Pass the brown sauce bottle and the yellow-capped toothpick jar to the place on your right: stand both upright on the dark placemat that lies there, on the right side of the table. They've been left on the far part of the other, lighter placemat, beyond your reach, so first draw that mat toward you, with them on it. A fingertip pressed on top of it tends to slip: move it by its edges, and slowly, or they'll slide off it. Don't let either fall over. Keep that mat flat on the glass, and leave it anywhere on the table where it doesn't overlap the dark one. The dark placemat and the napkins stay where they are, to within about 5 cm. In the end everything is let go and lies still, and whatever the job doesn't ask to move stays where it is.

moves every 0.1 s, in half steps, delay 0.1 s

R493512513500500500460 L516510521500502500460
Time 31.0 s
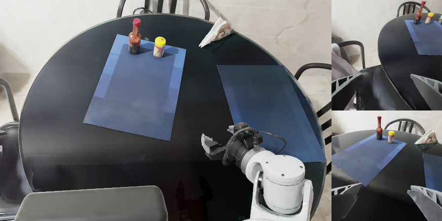C556 R559674350470556577592496538079e566665228 L410678332514557581599499484079e432665211

R488522525500502500460 L530518542500506500460
R483528532500502502460 L540522553502510500460
R481526532500500502460 L541522555502508500460
R483528532500500502465 L541522555500508498467
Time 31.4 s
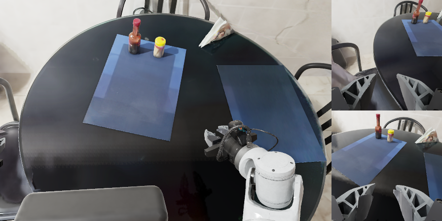C556 R557679355471556577593496537019e565667231 L416683341517557581598500480015e430667217

R483526534502502502481 L543522557502510500485
R481528532 L541522555502508500500
R481528532 L543524555500508500500
R483528532500500502500 L541522557500508500500
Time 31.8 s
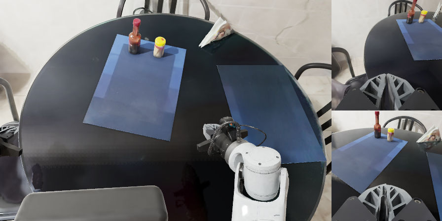C556 R554685361472556578593496536000e562669236 L424688352521557580597500474000e430670225

R483528532500502502500 L541522557502510500500
R481528532 L541522555502508500500
R481528532500502504500 L540526553500508500500
R483526532 L543524555502508498500
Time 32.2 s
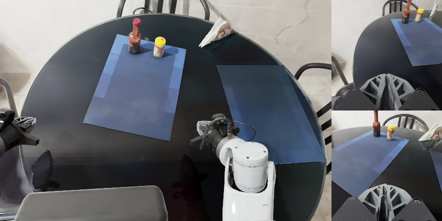C556 R551690367472555579594497535000e560670240 L432693363526556579595500468000e430671235

R483528532 L539524555502508498500
R483528532 L541526555500508500500
R483528532 L541526555500508500500
R483528532500502502500e474508526 L543524555502508500500
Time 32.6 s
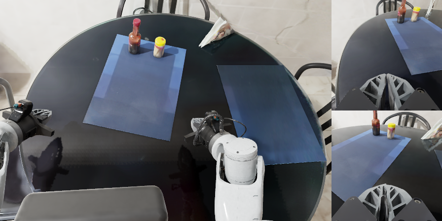C556 R548696373472555579594498535000e557672245 L440698373531555577593500463000e431672245

R483528532e472506526 L539526555502508500500
R480528530 L540526553500508500500
R483530532500502502500 L538526553500508500500
R482530530 L541526555500508500500
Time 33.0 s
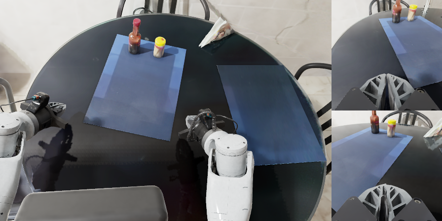C556 R546702379473555579594499533000e553673250 L448703384535555576591500458000e433671256

R480530530 L539528555500508500500
R484526527500502502500 L538526549502508500500
R486522523 L530522542500506500500
R488518519 L525518532500504500500
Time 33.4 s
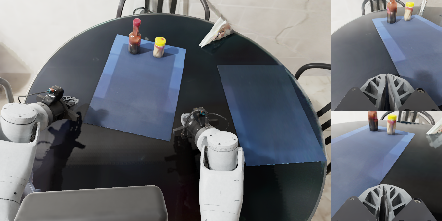C556 R543708384473555579595500532000e551673254 L455709394539555574589500453000e434669265

R491510513 L514508521
R493508511 L513508515500504500500
R493510511 L513508517
R493510509 L513506517
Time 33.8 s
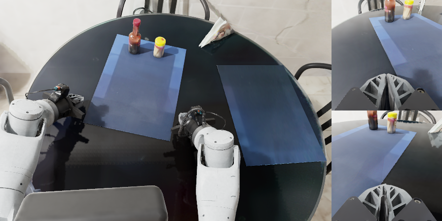C556 R542710386473555579595500532000e550673257 L457711397540554574588501452000e435668270

R493506509 L511508513
R495504506 L509506511500502500500
R495504506 L509504509
R497506506502502500500 L509502509
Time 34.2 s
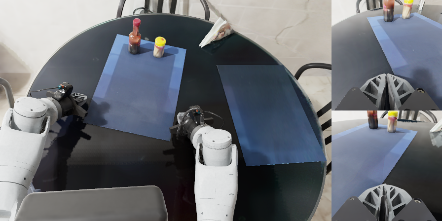C556 R541712387473555579595500532000e549673258 L459712400541554573587501451000e436666273

R497504506 L509502509
R494504504 L507502509500502500500
R496502504 L507502507
R496502502 L504500504
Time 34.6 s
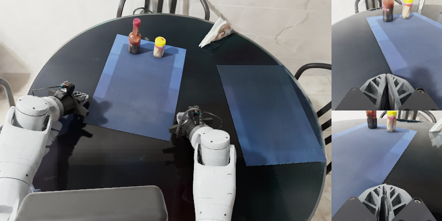C556 R541713388474554580595499531000e549673258 L460713401541555573587500450000e437666275

R496500502 L504500502
R496500502
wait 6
R500508500 L502508500
R500516500 L504516500
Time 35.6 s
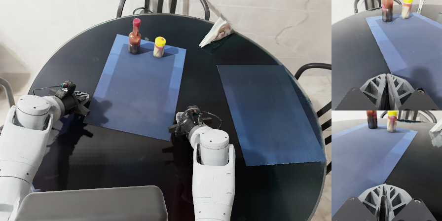C556 R541713388474554580595499531000e549673259 L460714401542554573587501450000e437665275

R500520500 L504522498
R500520500 L502520498
R498520500 L502520500
R494518500 L504518500
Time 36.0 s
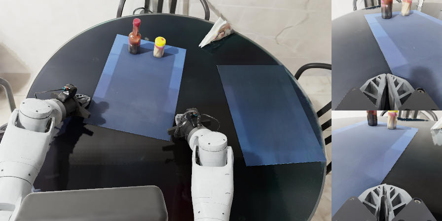C556 R540717389474554580595499531000e548673259 L461717402542554573587501450000e438665276

R490512501 L510516495
R488512499 L511516491
R486514497 L513518489
R486514495 L513518489
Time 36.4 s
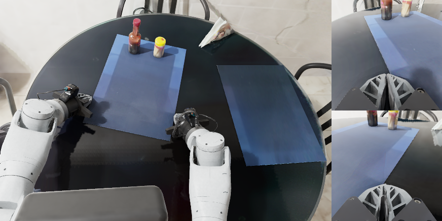C556 R539717390474553581595499531000e547673260 L462717402541553574587501451000e438665276

R487514493 L513518487
R487514493 L513518487
R485514493 L515518487
R485514493 L515518485
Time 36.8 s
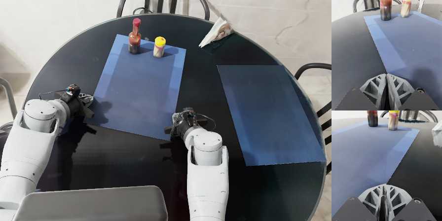C556 R538717390475552581595498530000e547673260 L463717403540553575587502451000e439665276

R485514491494498502500 L515518485
R485514491494498502500 L515518485
R485514491 L515518485
R485514491 L515518485
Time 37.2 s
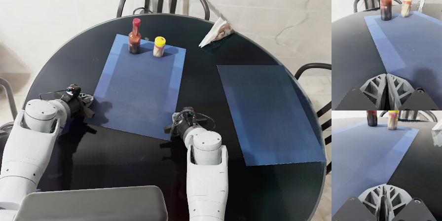C556 R538717391476553581595498530000e546673260 L463717403540553575587502451000e439665276

R485514491 L515518485
R485514491 L515518485
R485514491 L515518485
R485514487 L514516481
R483514483 L514516479
R482516477496496502500 L514516475496504498500
R480516474496496502500 L512516471496504498500
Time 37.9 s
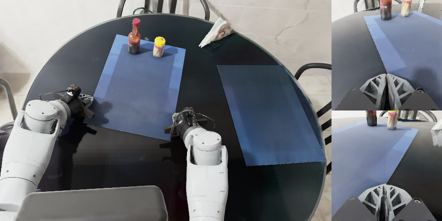C556 R538717390476553581595498530000e546673259 L463717402540553575587503452000e439666274

R477516468496496504500 L511516463496504498500
R477516464496494504500 L509516459496506496500
R477516460494494504500 L509516459496506496500
R477516460494494502500 L511516459496504498500
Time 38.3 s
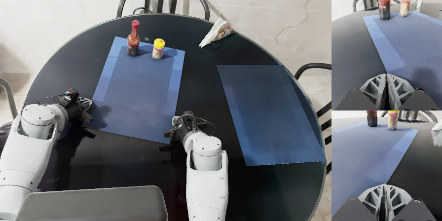C556 R538717386475552581595498531000e546673255 L462717397541553574587502450000e438668270

R477516460494496502500 L511516459496504498500
R477516460494496502500 L509516459496504498500
R475516460496494504500 L509516459494506497500
R477516460496494504500 L509516457494506497500
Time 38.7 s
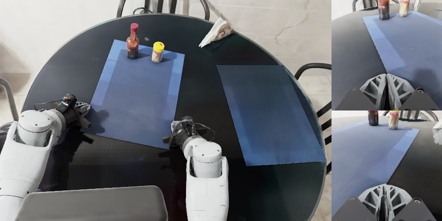C556 R537717381475553581595497531000e546673250 L462717392542553574586503450000e437670265

R477516460494494504500 L509516457496504498500
R477516460494496502500 L511516457
R477516460494496502500 L509516459496504498500
R475516460494496504500 L509516459496506496500
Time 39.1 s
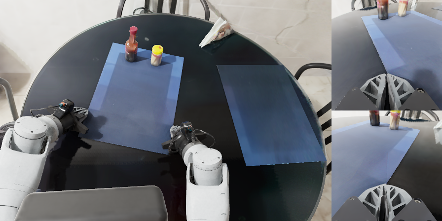C556 R536717375474553581595497532000e546673245 L461717387542553574586503449000e436671260

R475516460494494504500 L509516459494506497500
R476516458494494502500 L509516457494504498500
R476516458494494502500 L511516457496504498500
R477516460496496504500 L511516457496504498500
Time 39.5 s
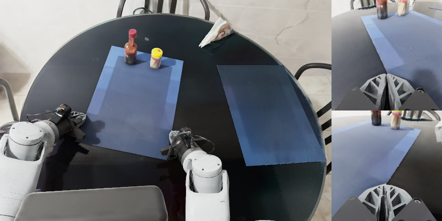C556 R535717370473553581594497533000e545672240 L460717382543553573586503448000e435672255

R477516460496496504500 L509516459496506498500
R476516458494494504500 L511516457494506497500
R476516458494494502500 L511516457494504497500
R477516460494494502500 L511516457496504496500
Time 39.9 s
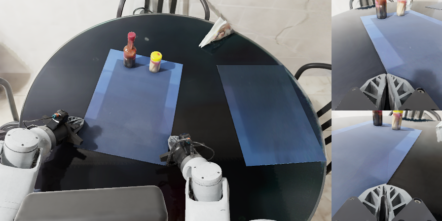C556 R534717365472552581594497534000e545671235 L459717377543553573585503448000e434672250

R477516460494496504500 L511516457496506498500
R477516460494496504500 L511516457494506498500
R476516458494494504500 L511516457494506498500
R476516458494494502500 L511514457494504497500
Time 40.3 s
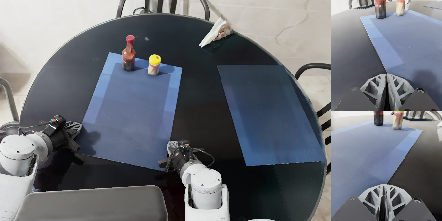C556 R533717360472552580594497535000e545669231 L458717372544553573585503447000e433673245

R476516458494496502500 L510514455496504496500
R476516458494496504500 L511516457496506496500
R476516458494494504500 L511516457494506497500
R478516458494494502500 L511516457494506498500
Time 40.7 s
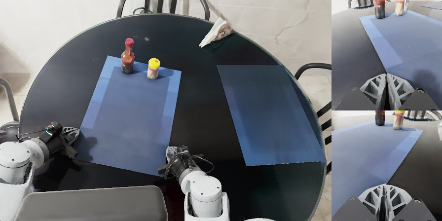C556 R532717355471552580593497536000e545668226 L457717367545553572584503446000e433672240

R478516458494494502500 L510516455494504498500
R476516458494496504500 L510516455496504498500
R476516458494496504500 L511514457496506496500
R478516458492496503500 L511514457494506497500
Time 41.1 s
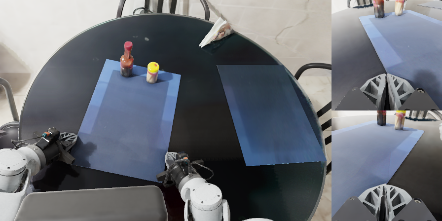C556 R531717350470552580593497536000e544666222 L456717361545553572584503445000e432672236

R478516458492494503500 L511516457494506497500
R478516458494494504500 L513516457494504498500
R478516458494496504500 L510514455494504498500
R478516458494496502500 L510514455496506496500
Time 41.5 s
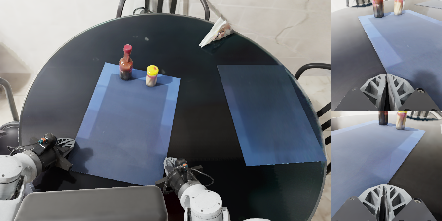C556 R530717345469552580593497537000e544663217 L455717356545553572583503445000e431671231

R478516458494496502500 L510514455496506496500
R478516458494494504500 L511514457494506498500
R478516458494494504500 L513514457494506498500
R478516458492496503500 L513514457494506497500
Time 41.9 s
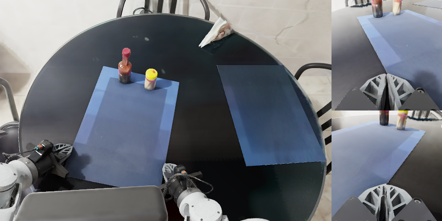C556 R529717340468552579592497538000e544661213 L454717351546553571583503444000e430670227

R478516456492496503500 L512514455494504497500
R478514456494494502500 L510516455494504497500
R479516468494496504500 L513514465496506496500
R479516470494496504500 L513514467496506498500
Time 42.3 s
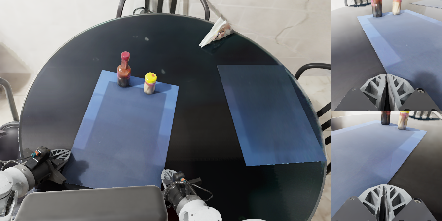C556 R528717335468552579592497539000e544658209 L453717347547553571582503443000e430669223

R481516467494496502500 L513514467494504498500
R481516467492496503500 L513514467494504497500
R482516473492496503500 L514514471494504497500
R482514475494496504500 L514514473494506497500
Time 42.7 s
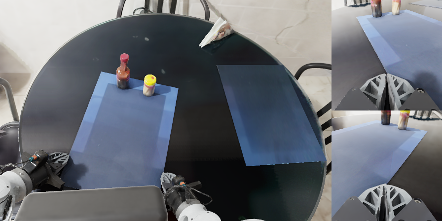C556 R528717333468552579592497539000e543656208 L453717344547553571582503443000e430668220

R482514473494496504500 L514514473494506497500
R482516471494496502500 L514514471494504498500
R482516475494496502500 L516514473496504498500
R482514477492496503500 L516514475496504496500
